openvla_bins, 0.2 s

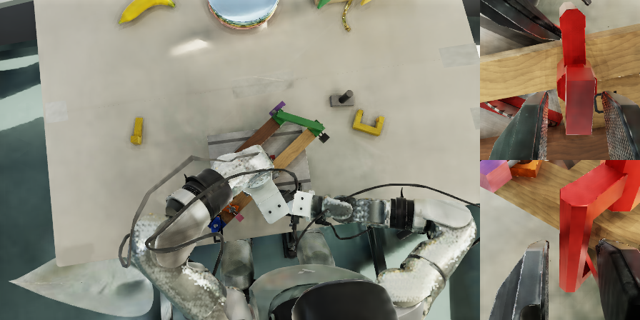R 59 94 744, -93 -8 36, 14 -98 15, 23. L 30 57 692, 5 24 97, -85 52 -9, 26. Camera 833, 0 -16 -99

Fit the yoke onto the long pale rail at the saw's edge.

129 129 127 128 127 128 75 128 127 126 128 129 127 86
